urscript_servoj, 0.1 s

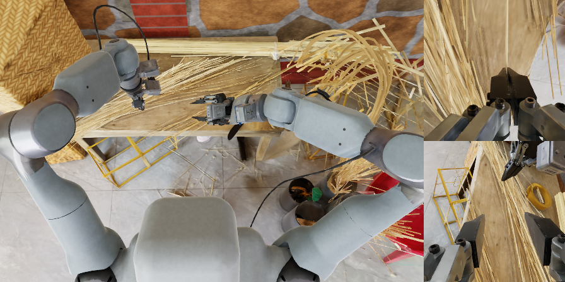R joints -101 -51 58 113 69 17 -18, 463 16 602, 26 80 -55, 84 9 53, 41. L joints 106 76 -48 -85 -82 28 53, 522 197 498, 0 -1 -100, -97 -25 0, 2. Camera -8 -36 1572, 35 0 -93, -2 -100 -1
servoj([-1.7582, -0.8891, 1.0194, 1.9779, 1.1980, 0.2988, -0.3095]) # right
rq_move(152) # right
servoj([1.8422, 1.3195, -0.8367, -1.4781, -1.4285, 0.4875, 0.9302]) # left
rq_move(250) # left

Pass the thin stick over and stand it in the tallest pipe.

servoj([-1.8008, -0.9189, 1.0369, 1.9063, 1.2165, 0.3174, -0.3317]) # right
rq_move(155) # right
servoj([1.7934, 1.3195, -0.8321, -1.4819, -1.3977, 0.4613, 0.9884]) # left
rq_move(255) # left
